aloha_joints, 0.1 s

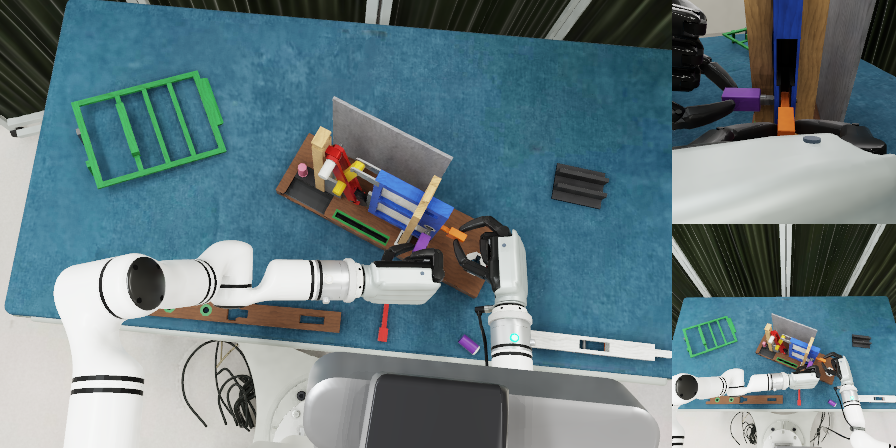R joints 11 -100 25 -107 -57 63 -4, 411 -157 142, 39 88 -26, 92 -40 2, 11, tips -9 85 129, -7 121 136, -15 90 84, -33 89 79, -52 94 76. L joints -78 -96 3 -74 101 51 64, 384 -99 139, 77 -29 -58, -35 -94 0, 16, tips -7 73 133, -5 114 140, 6 84 87, 23 85 82, 42 91 79. Camera 202 15 1118, 21 2 -98, 10 -99 0
[-1.369, -1.681, 0.049, -1.288, 1.758, 0.898, 1.113, 0.16, -0.007, 0.073, 0.133, -0.005, 0.114, 0.140, 0.006, 0.084, 0.087, 0.023, 0.085, 0.082, 0.042, 0.091, 0.079, 0.196, -1.746, 0.434, -1.863, -0.992, 1.100, -0.069, 0.10, -0.009, 0.085, 0.129, -0.007, 0.121, 0.136, -0.015, 0.090, 0.084, -0.033, 0.089, 0.079, -0.052, 0.094, 0.076]

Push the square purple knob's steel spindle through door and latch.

[-1.353, -1.714, 0.057, -1.212, 1.792, 0.954, 1.046, 0.00, -0.007, 0.073, 0.134, -0.005, 0.114, 0.140, 0.006, 0.084, 0.087, 0.023, 0.085, 0.082, 0.042, 0.091, 0.079, 0.196, -1.746, 0.434, -1.863, -0.993, 1.100, -0.069, 0.00, -0.009, 0.085, 0.130, -0.007, 0.120, 0.136, -0.015, 0.090, 0.084, -0.033, 0.089, 0.079, -0.052, 0.094, 0.076]
